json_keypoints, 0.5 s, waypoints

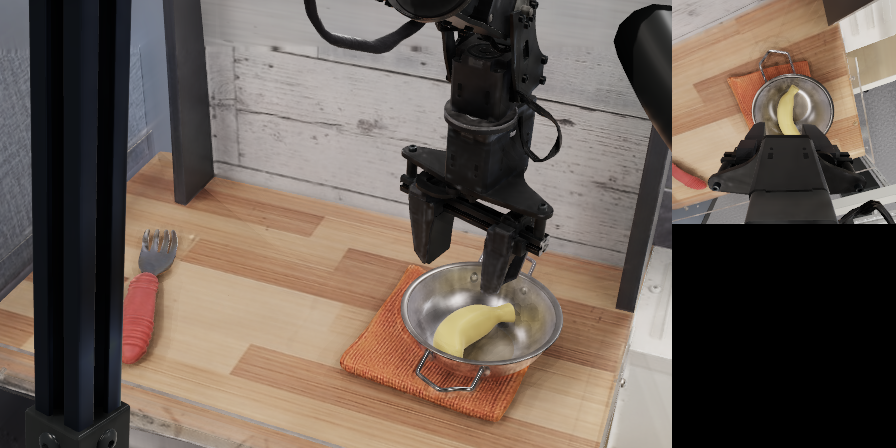R 304 -53 78, 0 0 -100, -33 -94 0, 37. Camera -174 -174 437, 76 32 -57, 39 -92 0
{"arm": {"points": [303.5, -53.0, 197.7, 313.5, -25.9, 77.8, 294.5, -79.6, 77.6]}}

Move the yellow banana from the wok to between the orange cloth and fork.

{"arm": {"points": [304.7, -55.9, 149.8, 314.3, -29.0, 30.0, 295.4, -82.0, 29.7]}}
